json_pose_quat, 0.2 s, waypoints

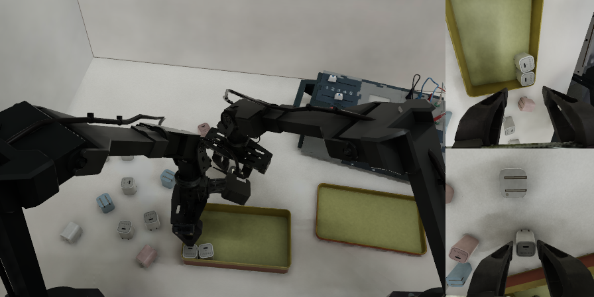R 364 19 34, 0 0 -100, -47 -88 0, 35. L 201 110 82, -34 2 -94, -94 6 34, 53. Camera -110 44 820, 57 0 -82, 0 -100 0
{"right": {"position": [0.364, 0.019, 0.034], "rotation": [0.002, -0.970, 0.245, 0.000], "gripper": 0.035}, "left": {"position": [0.201, 0.110, 0.082], "rotation": [0.117, 0.674, -0.718, -0.126], "gripper": 0.053}}

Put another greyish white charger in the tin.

{"left": {"position": [0.207, 0.124, 0.079], "rotation": [0.114, 0.681, -0.712, -0.131], "gripper": 0.052}}
